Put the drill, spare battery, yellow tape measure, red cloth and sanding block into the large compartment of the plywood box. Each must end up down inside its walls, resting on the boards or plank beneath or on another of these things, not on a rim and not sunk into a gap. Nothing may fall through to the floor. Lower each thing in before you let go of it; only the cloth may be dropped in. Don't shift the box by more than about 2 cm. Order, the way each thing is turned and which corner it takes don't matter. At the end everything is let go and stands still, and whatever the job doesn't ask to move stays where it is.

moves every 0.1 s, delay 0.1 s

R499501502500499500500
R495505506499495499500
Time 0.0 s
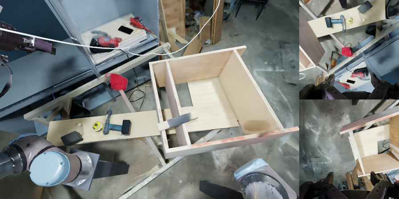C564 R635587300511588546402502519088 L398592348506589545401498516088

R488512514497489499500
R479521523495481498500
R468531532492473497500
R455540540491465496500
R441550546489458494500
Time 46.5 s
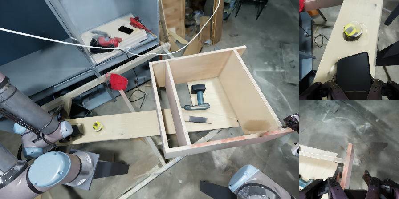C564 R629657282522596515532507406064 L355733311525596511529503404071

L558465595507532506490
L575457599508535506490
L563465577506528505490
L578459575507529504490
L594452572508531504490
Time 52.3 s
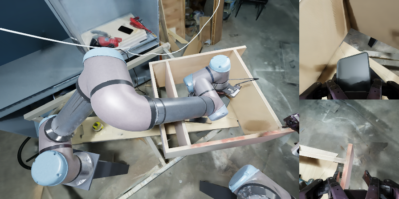C564 R629657282522596515532507406064 L587700337528595488427512432071

L551605487492489506490
L545607485492490506490
L536599485493491506490
L526584486494492505490
L517563489496494504490
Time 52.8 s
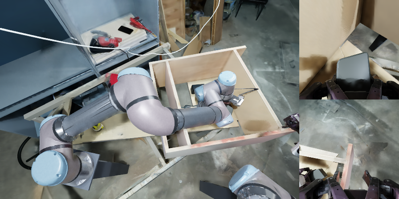C564 R629657282522596515532507406064 L601730334524596483434503425071

L510541492497496502490
L505525495498498501490
L502513497
L501507498
L500504499
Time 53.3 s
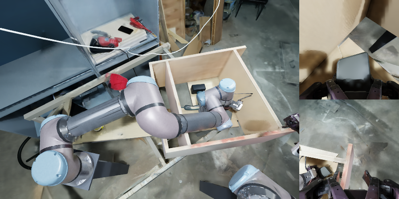C564 R629657282522596515532507406064 L604740332523596481437500423071

L500503500
hold
hold
hold
hold
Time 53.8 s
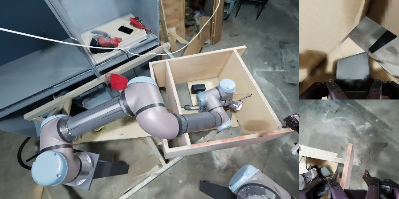C564 R629657282522596515532507406064 L604740331523596481437500423071

hold
hold
L500499500500500500517
L499498500500500500517
L499498500500500500517
L500498500500500500517
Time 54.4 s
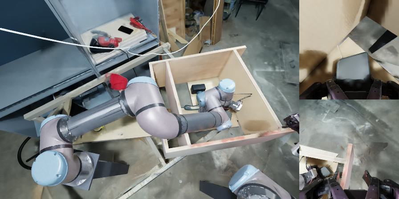C564 R629657282522596515532507406064 L604741331523596481437500423071

L500498500500500500517
L500498500500500500505
hold
hold
hold
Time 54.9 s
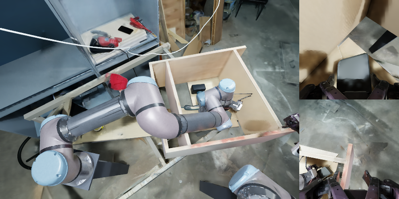C564 R629657282522596515532507406064 L604740332523595481437500423087

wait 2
L498497501
L494488506500498501500
L488474512501496501500
L478457519501493501500
L466439526501490502500
L453422532501487502500
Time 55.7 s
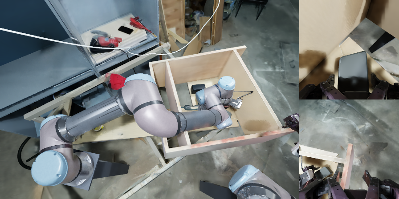C564 R629657282522596515532507406064 L600733335522596482440499420087

L438408536500484502500
L422397537500481502500
L435419528500485502500
L422415526500484502500
L407412523501482502500
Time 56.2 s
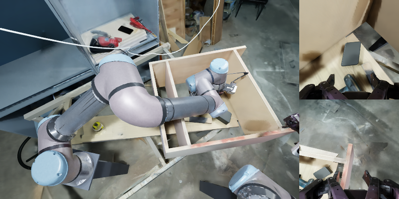C564 R629657282522596515532507406064 L582706345523596486453498412087

L423430517501486502500
L405424515501483502500
L389423510500482502500
L408439506500485502500
L391437501500483502500
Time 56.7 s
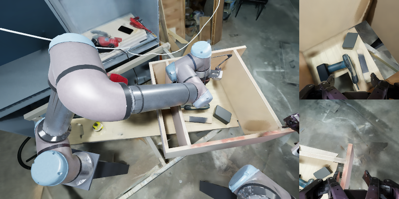C564 R629657282522596515532507406064 L553682350523597491470498405087

L377441494500481502500
L400455494500485502500
L385457488500483502500
L376462481501482502500
L400472483501485502500
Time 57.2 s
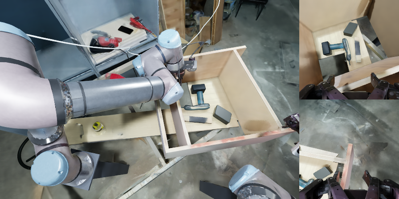C564 R629657282522596515532507406064 L521667348522597494486497401087

L390477477501484502500
L387483473500483502500
L381489468500482502500
L381495464500482502500
L389502463500484502500
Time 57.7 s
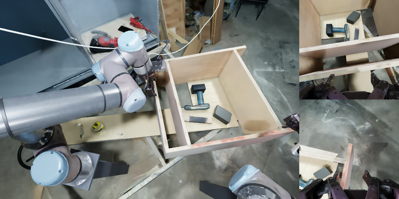C564 R629657282522596515532507406064 L486660341521598499504498400087

L404506466500486501500
L422509471500488501500
L444508479500491501500
L464506486500494501500
L480504492501497500500
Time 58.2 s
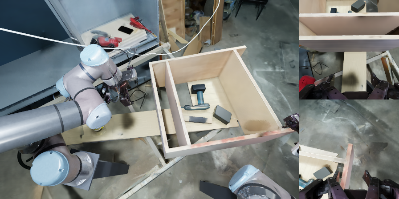C564 R629657282522596515532507406064 L461662332520598501517498401087

L490502496
L495501498
L498501500
hold
hold
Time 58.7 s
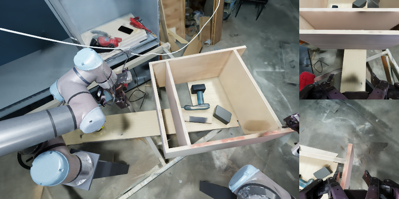C564 R629657282522596515532507406064 L459662331520598502518498402087

hold
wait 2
L499505502499499501500
L493519506499498503500
L484540512498496506500
L470565517498493509500
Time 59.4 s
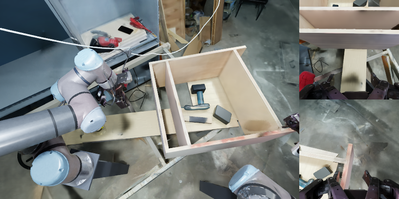C564 R629657282522596515532507406064 L458665332518598502519498402087

L454590519497490512500
L436609516496488515500
L445589511497490513500
L431596504496489514500
L418600494496489516500
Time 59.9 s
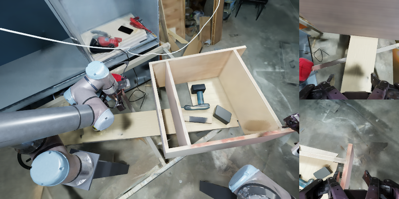C564 R629657282522596515532507406064 L443692337505600500529499404087

L432579492496491512500
L419584482495490514500
L410582471494489515500
L400582460494488516500
L420563465495491513500
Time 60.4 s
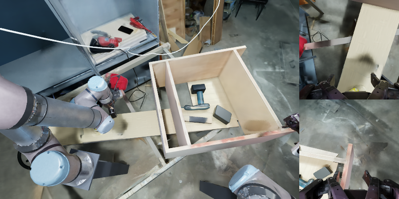C564 R629657282522596515532507406064 L419718333491599495540499408087

L421555460495491512500
L428545459495492511500
L435537460495493510500
L448528466496494508500
L465517476497496505500
